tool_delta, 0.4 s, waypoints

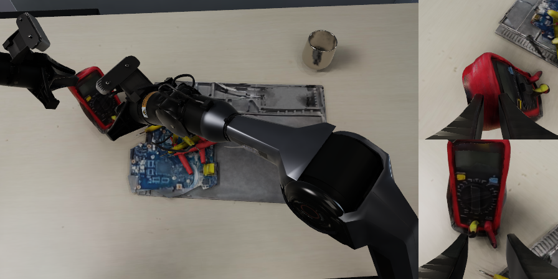R -164 608 394, -56 67 48, 67 2 74, 33. L -284 582 448, 58 71 38, 54 2 -84, 13. Camera 715, 0 89 46, 100 0 0

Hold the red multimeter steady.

R508489513501504501499 L488506511499500500499
